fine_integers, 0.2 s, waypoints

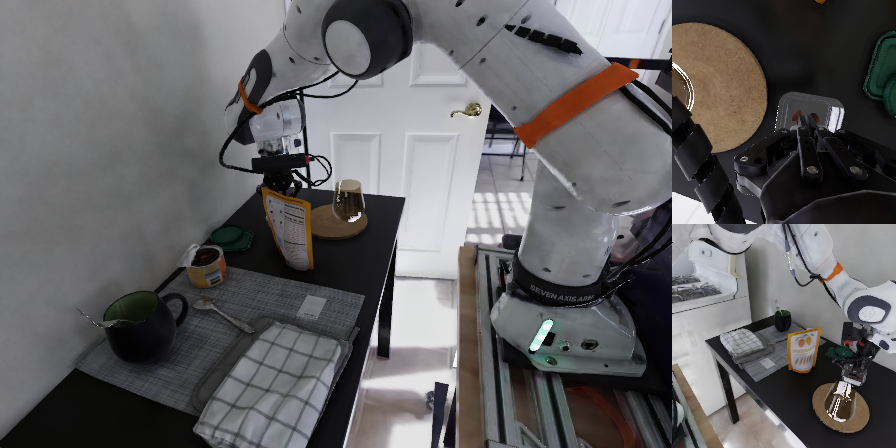R 611 -259 36, -7 13 -99, 89 46 -1, 7. Camera 183 508 534, 28 -80 -54, -95 -31 -4
61061,-25943,3639,-15575,-25760,-1081,657

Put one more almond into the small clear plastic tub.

61172,-25994,3344,-15631,-25744,-1076,0
